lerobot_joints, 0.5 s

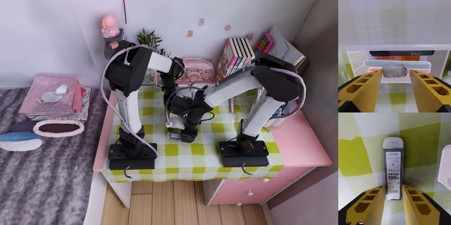R joints 71 85 37 -32 -1 -11, 75 4 13, 2 17 -99, 99 -14 0, 29. L joints -33 96 56 -45 9 60, 235 50 46, -1 -17 -98, -100 5 0, 54. Camera -382 90 743, 63 -2 -77, -3 -100 0
{"right_j1.pos": 71.1, "right_j2.pos": 85.2, "right_j3.pos": 36.5, "right_j4.pos": -31.7, "right_j5.pos": -1.3, "right_j6.pos": -10.8, "right_grip.pos": 31, "left_j1.pos": -32.7, "left_j2.pos": 96.1, "left_j3.pos": 56.2, "left_j4.pos": -45.4, "left_j5.pos": 9.1, "left_j6.pos": 60.0, "left_grip.pos": 58}

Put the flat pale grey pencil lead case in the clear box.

{"right_j1.pos": 71.1, "right_j2.pos": 85.2, "right_j3.pos": 36.5, "right_j4.pos": -31.7, "right_j5.pos": -1.3, "right_j6.pos": -10.8, "right_grip.pos": 0, "left_j1.pos": -31.9, "left_j2.pos": 88.2, "left_j3.pos": 57.0, "left_j4.pos": -49.4, "left_j5.pos": 9.5, "left_j6.pos": 60.8, "left_grip.pos": 57}
